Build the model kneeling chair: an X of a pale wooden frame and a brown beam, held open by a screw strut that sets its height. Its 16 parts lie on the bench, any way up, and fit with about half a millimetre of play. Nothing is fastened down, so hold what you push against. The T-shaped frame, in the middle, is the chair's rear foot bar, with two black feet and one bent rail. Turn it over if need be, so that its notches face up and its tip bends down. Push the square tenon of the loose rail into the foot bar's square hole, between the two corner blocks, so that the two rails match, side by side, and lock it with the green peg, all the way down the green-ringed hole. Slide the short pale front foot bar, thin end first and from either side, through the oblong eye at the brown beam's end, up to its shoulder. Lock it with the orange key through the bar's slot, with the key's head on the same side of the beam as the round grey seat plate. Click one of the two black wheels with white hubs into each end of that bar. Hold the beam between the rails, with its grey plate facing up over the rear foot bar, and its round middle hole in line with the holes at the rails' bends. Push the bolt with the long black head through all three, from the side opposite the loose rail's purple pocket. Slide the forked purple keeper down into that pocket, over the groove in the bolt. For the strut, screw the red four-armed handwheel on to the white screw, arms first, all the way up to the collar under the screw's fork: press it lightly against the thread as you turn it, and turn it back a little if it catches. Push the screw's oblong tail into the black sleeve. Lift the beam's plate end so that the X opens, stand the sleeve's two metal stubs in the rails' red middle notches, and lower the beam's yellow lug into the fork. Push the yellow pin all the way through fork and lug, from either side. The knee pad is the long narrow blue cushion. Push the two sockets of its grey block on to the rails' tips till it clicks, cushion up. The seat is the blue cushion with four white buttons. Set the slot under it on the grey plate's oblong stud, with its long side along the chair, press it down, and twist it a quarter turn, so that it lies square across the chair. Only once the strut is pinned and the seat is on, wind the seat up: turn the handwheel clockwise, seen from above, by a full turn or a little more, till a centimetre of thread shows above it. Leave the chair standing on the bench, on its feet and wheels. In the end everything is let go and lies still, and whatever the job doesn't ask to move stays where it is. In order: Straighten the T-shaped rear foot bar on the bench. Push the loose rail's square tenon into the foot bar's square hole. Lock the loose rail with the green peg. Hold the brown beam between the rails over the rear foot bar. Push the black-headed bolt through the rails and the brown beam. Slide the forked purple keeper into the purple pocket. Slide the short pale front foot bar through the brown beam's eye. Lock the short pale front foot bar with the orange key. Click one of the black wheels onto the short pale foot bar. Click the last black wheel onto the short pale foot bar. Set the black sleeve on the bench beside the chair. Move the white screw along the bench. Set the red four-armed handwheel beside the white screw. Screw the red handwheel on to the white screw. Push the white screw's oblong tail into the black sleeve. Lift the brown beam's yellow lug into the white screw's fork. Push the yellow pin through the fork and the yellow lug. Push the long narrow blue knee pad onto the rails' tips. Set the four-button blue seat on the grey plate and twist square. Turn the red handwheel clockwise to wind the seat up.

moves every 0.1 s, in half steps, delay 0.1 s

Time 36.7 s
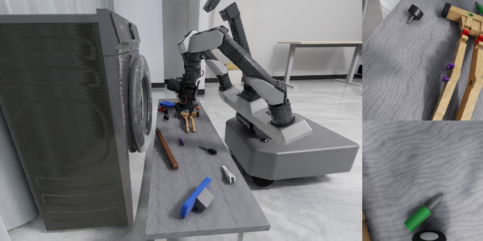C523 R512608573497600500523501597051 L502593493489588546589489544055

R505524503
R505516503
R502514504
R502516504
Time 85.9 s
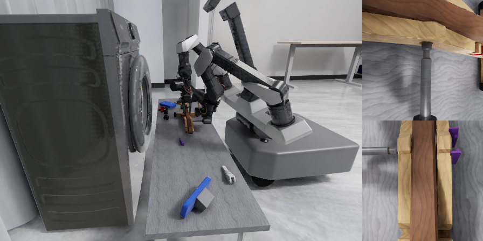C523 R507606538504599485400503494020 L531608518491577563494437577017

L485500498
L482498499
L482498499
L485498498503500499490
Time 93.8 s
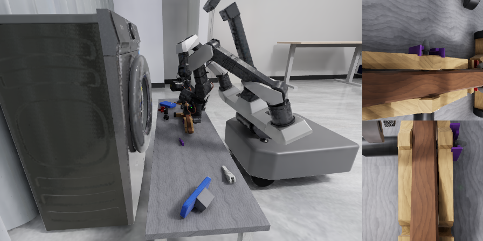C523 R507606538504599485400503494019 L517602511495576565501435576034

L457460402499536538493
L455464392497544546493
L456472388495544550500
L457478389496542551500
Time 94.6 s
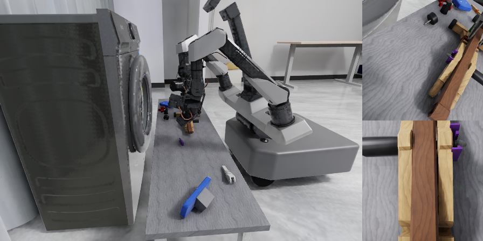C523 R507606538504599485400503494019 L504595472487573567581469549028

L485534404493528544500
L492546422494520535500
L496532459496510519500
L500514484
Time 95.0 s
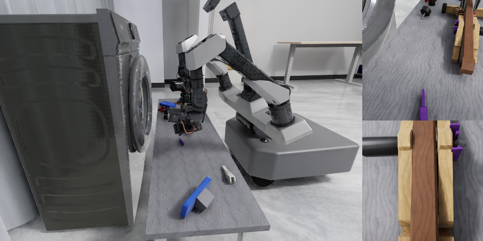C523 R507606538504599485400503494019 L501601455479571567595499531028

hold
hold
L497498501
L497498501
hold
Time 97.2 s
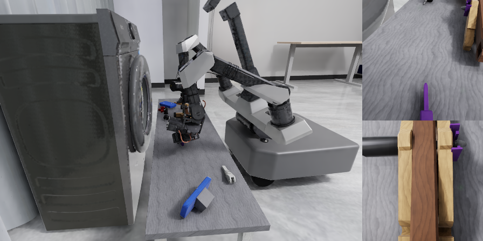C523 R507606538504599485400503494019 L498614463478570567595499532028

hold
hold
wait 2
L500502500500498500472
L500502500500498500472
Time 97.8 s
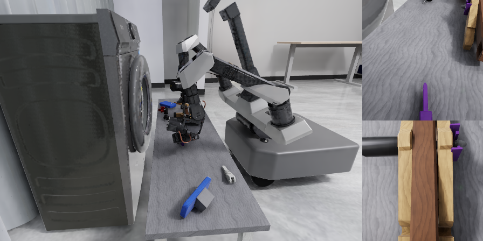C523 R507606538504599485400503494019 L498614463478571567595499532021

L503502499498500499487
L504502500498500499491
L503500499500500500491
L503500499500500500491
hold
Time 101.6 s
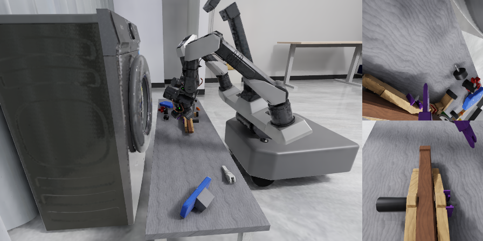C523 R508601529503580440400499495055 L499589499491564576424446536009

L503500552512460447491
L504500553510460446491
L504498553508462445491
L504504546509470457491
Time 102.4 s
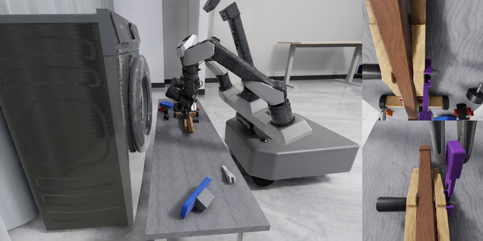C523 R508601529503580440400499495055 L502592513496561579400500495009

L492496502
L492496502
L495496502
hold
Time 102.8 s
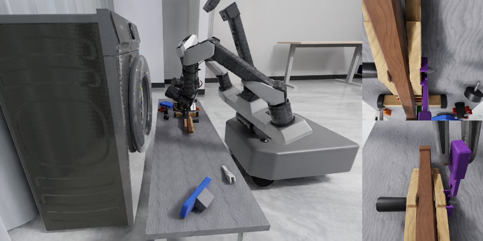C523 R508601529503580440400499495055 L501591513496561579400499495009

hold
R500516488
R497526480
R503532479503498499500
R502526480
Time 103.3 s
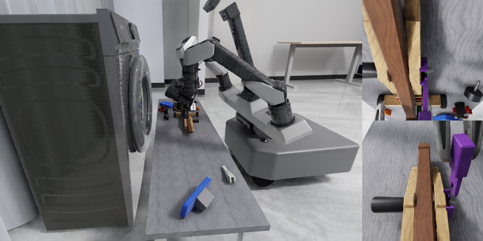C523 R507604527503580440400499494055 L501591513496561579400499495009

R502518485
R501514487
R501514487
R501514487
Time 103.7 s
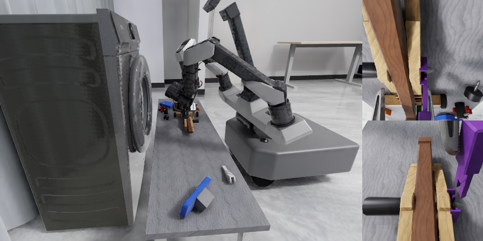C523 R508607524503580440400499494055 L501591513495561579400499495009

R501514487
R501512487
R501508489
R501504494
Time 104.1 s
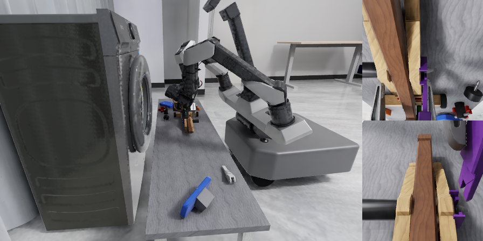C523 R508610523503580440400499494055 L501591513495561579400499495009

R500502496
R498500495
R498500495
hold
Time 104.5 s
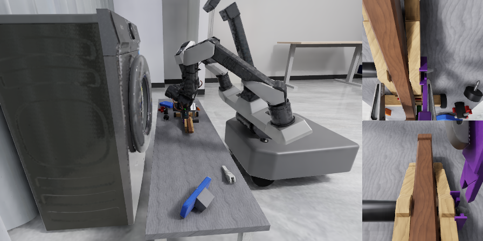C523 R508610522503580440400499494055 L501591513495561579400499495009

hold
R500500500500500500460
R500500500500502500460
R500500500500502500460
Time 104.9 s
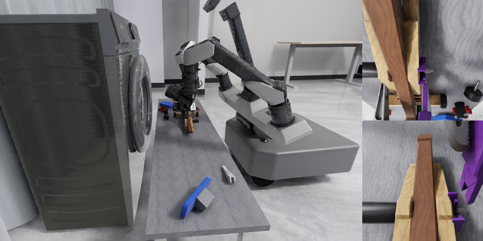C523 R508610522503580440400499494044 L501591513495561579400499495009

R500500500500500500460
R500500500500500500460
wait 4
L501500498502506501492
L504502498502512501492
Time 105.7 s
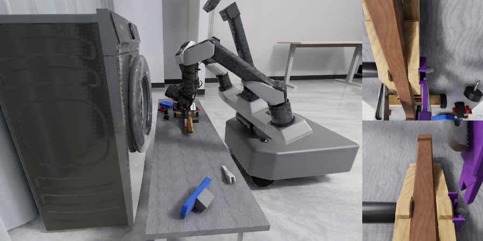C523 R508610522503580440400499494044 L502591513496561580400498497009

L501502498500512500492
L501504498500510500492
L500508500501506498492
L500512500
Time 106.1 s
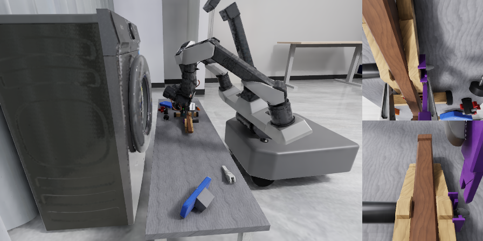C523 R508610522503580440400499494044 L502591513502560580400497504009

L500510500
L503506499
hold
hold
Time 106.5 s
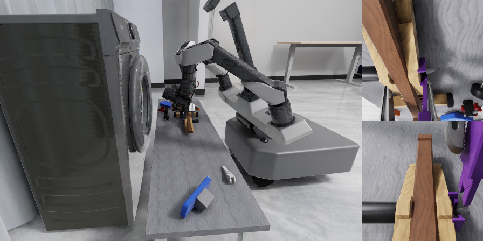C523 R508610522503580440400499494044 L501592513502560580400498504009

L504502498
L506502497499500497492
L503504499
L502508501
L502506501
hold
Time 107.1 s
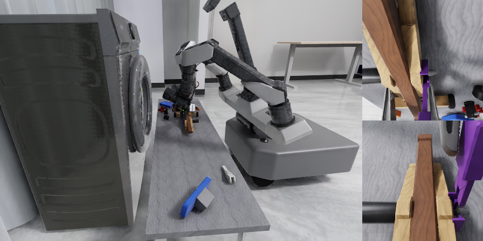C523 R508610522503580440400499494044 L502593513503560580400499504009

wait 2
L497502501
L497504501
L497508501499498502492
L497510501
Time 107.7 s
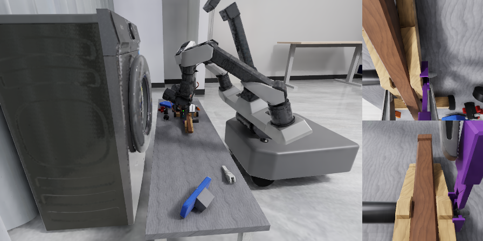C523 R508610522503580440400499494044 L502593513502560580400498504009

L502512501
L508516502
L506512501
L505506498
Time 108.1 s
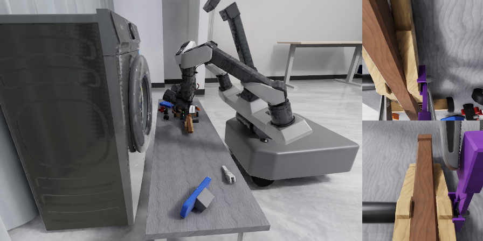C523 R508610522503580440400499494044 L502595514502560580400498504009

L503502499
hold
L502506501
L501512503
L500518504
L501524503
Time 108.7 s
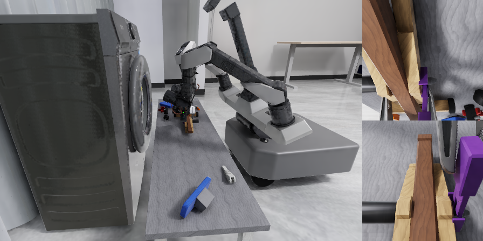C523 R508610522503580440400499495044 L502596514502560580400498504009

L502522501
L499514502501498498492
L499514502
L500512500
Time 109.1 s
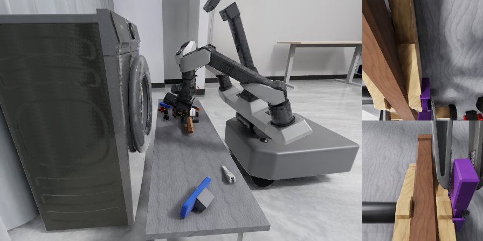C523 R508610522503580440400499495044 L502600514502560580400499503009

L500504500
hold
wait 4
L500502500500500500519
L500502500500500500519
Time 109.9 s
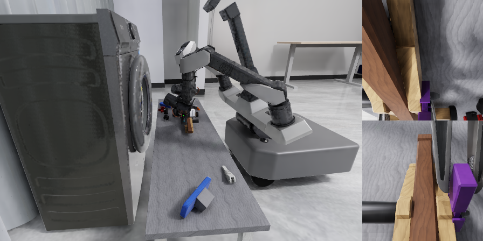C523 R508610522503580440400499495044 L502600515502560580400499503013

L500502500498500499514
hold
hold
hold
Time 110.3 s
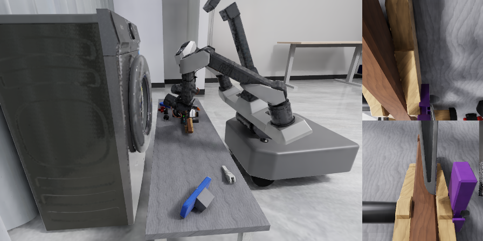C523 R508610522503580440400499495044 L502600514501560580400499503027

hold
hold
hold
hold
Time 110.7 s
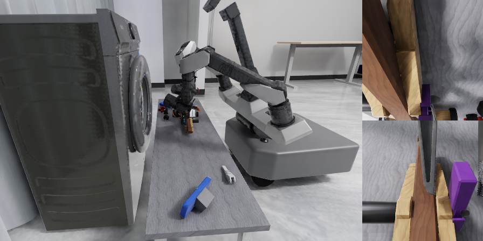C523 R508610522503580440400499495044 L502600514502561580400499503027

hold
R500500500500500500520
R498500499500500500520
R500500500500500500516
hold
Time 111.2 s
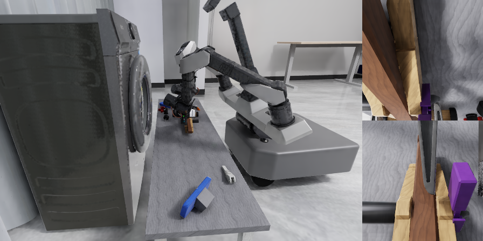C523 R508610522503580440400499495061 L502600514502561580400499503027

hold
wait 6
R499478518 L500488484
R499454534 L501474466
R486442557505514496500 L499466458
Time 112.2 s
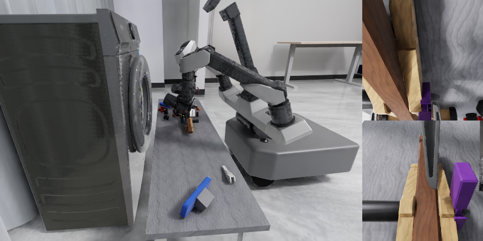C523 R508607525503580441400500494062 L502598512502561579400499503027

R474444570509528489500 L497466457
R469450591515546481476 L499480474
R469452604520558477476 L500492488
R477452609520562477488 L504500498
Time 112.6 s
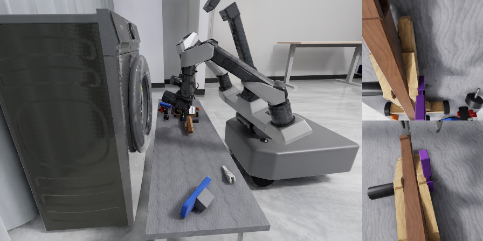C523 R505599539500585447402511518045 L501594506501561579400498502027

R483450607519564479500 L507502499
R498454605518564480500 L506502501
R508458599517564482500 L504502500
R514468597518566480500
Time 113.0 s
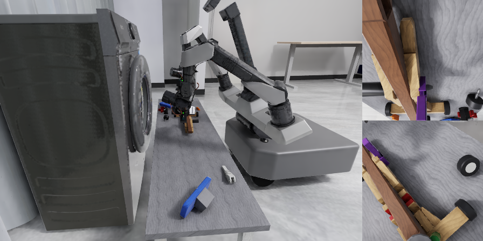C523 R504590562494593463429522566039 L501594506501561579400499502027

R510476595517566482500
R505488593516566484500
R503496592517566482500
R500508590517566482500
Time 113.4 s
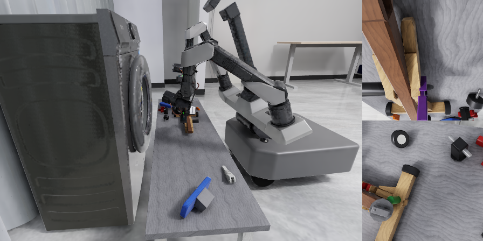C523 R505587578492597475465521591039 L501594506501561579400499502027

R496518588517566482500
R498524589518568485500
R505528588518568485500
R511526587515568486500
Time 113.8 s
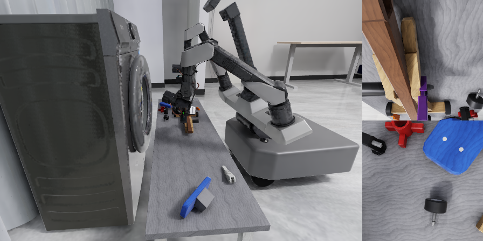C523 R506591595495599490515511598039 L501594506501561579400499502027

R513524586516568488500
R516534573515556490500
R518544558509544492500
R514532533504526493500
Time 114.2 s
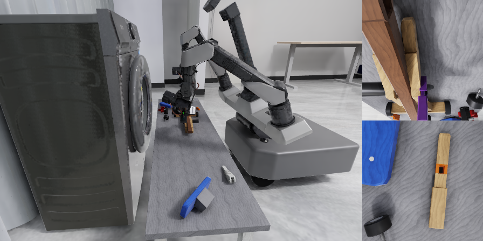C523 R508597611500600501558499581039 L501594506501561579400499502027

R511514513503508495500
R503502502
hold
hold
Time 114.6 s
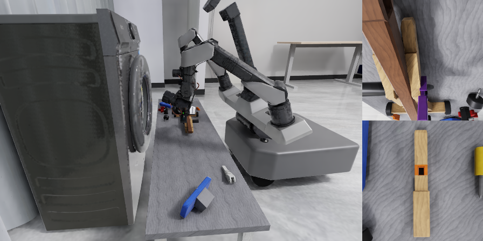C523 R509599613503600502561497579039 L501594506501561579400499502027

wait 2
R500526500499500502500
R499546497
R507552495
R510544494
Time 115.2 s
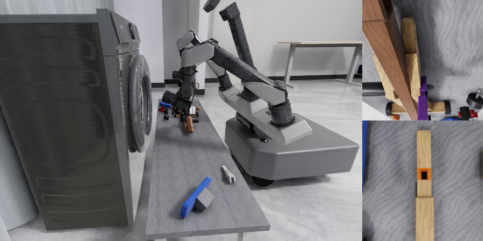C523 R508605613501600502561498579039 L501594506501561579400499502027

R506536497498500496500
R505530498
R503526499
R501518498
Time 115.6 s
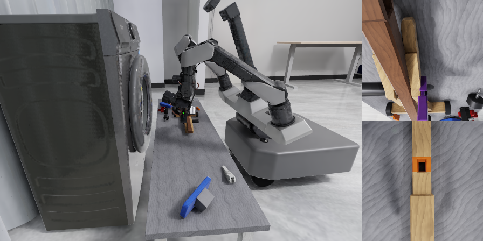C523 R509611613502600501561497579039 L501594506501561579400499502027

R501514498
R500514500
R500516500
R500518500
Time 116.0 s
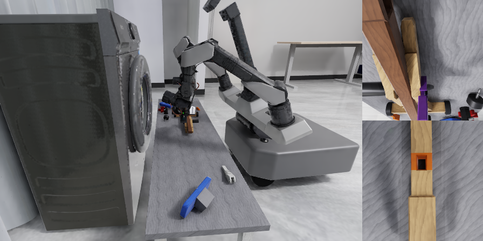C523 R509613613503600501561498579039 L501594506501561579400499502027

R500512500
R500506500
hold
hold
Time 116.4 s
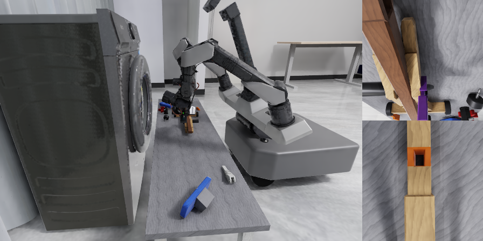C523 R510615613503600501561497579039 L501594506501561579400499502027

hold
R498502499499500502461
R498502499501500503461
R500500500500500500477
R501500498500500500482
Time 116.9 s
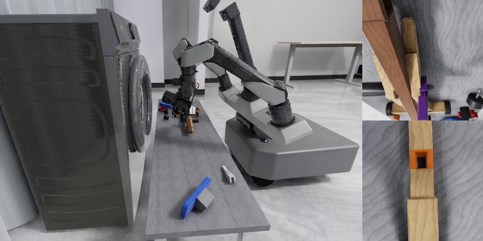C523 R509615613501600501561498579019 L501594506501561579400499502027

R502500501500500500482
R502500501500500500482
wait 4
R500468500 L495496460486514524500
R498438499 L491492423471528548500
R488406500 L487480401464532551500
R483392502 L493474399463538548500
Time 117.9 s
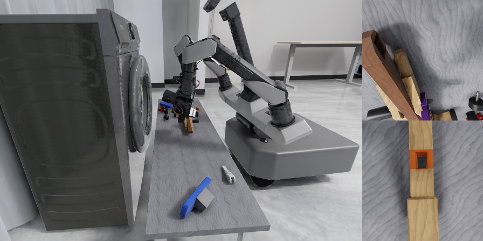C523 R511606612506600500561496579019 L501593494497573568406474524027

R468392471500476504490 L503474398462542543500
R462400437499454502490 L510474398460542537500
R455444401496436500490 L517470397461546533500
R453484384493426496490 L523468398461550528500
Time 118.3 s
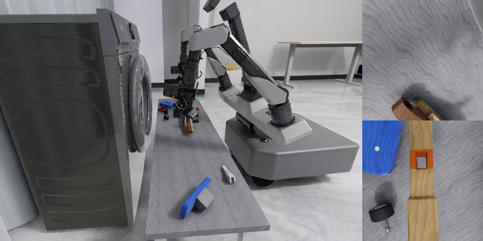C523 R506589602506600501538496592019 L503589474494588546433462563027

R470508370495424493490 L529464399460552521500
R484514367494426494490 L537462399460554519500
R500512362494428494490 L542460402463556513500
R508508364495430497490 L548458403464558507500
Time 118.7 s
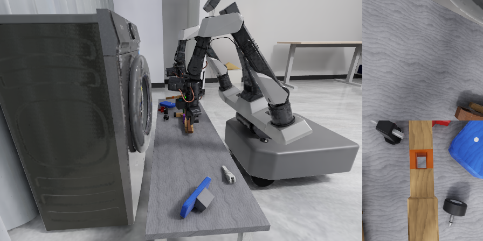C523 R502590580510600503493498600019 L509584456495597525467475591027

R522502363494430499490 L553456406464560503500
R532496366495434502490 L557454411464558498500
R543490371495434502490 L534472448479532497500
R550488375494436503490 L509488484494506499500
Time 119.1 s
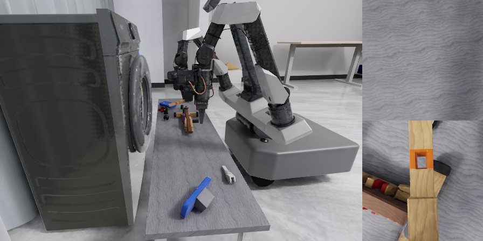C523 R508590551507600504443501582019 L520575437499600500510500599027

R561486380494440503490
R570486384494442506490
R572500385494450506490
R570512384495458504490
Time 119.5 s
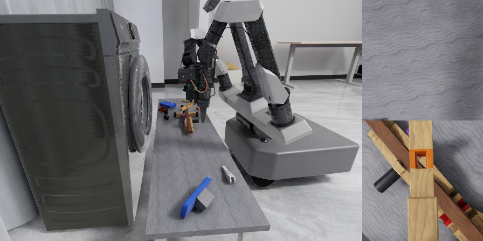C523 R518588531502600503419500558019 L520575437500600500510500599027

R561538388499474502490
R555558391500486500490
R556580405501492498490
R559592416
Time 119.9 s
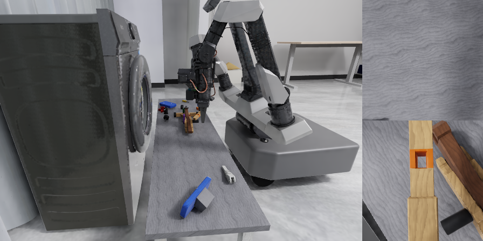C523 R529595509500600501410500544019 L520575437500600500510500599027

R544594447
R526590474
R510566494
R500544496
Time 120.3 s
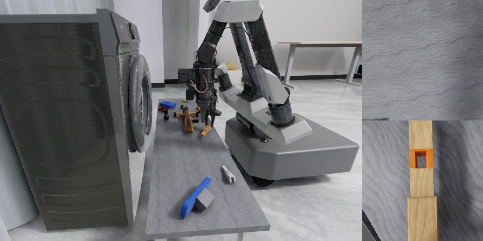C523 R537613501502600503409500542019 L520575437500600500510500599027

R496520495
R496506495
R496500495
R496498495
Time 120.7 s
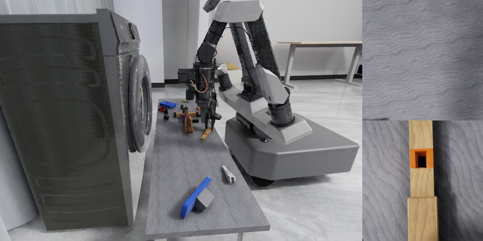C523 R537615500502600503410500543019 L520575437500600500510500599027

R496498495
hold
hold
hold
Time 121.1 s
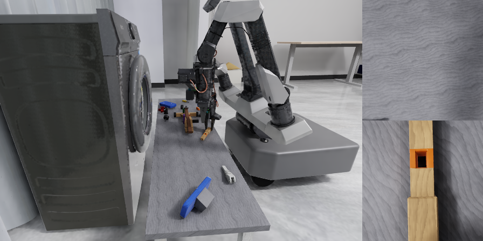C523 R537615500501600502410500543019 L520575437500600500510500599027

R500500500499500502520
R500500500499500502520
R500500500500500500515
hold
